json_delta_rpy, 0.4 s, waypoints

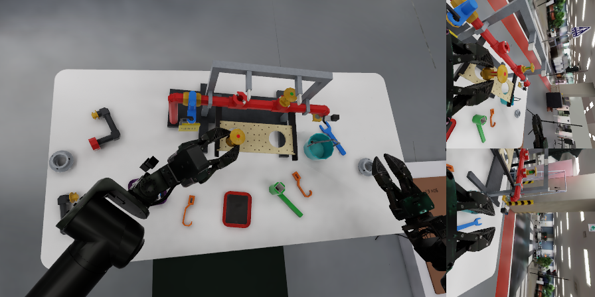R 430 -375 188, 95 25 -17, 25 -97 0, 27. L 485 52 223, 48 -79 -37, -87 -48 -12, 29. Camera 306 191 850, 24 -17 -95, -7 -98 16

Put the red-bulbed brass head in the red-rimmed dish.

{"right": {"position": {"x": -0.2, "y": 0.1, "z": -0.2}, "rotation": {"roll": 0.0, "pitch": -0.1, "yaw": 0.0}, "grip": 0.29}, "left": {"position": {"x": -87.2, "y": 4.9, "z": -43.2}, "rotation": {"roll": 10.8, "pitch": 1.7, "yaw": -11.3}, "grip": 0.00}}
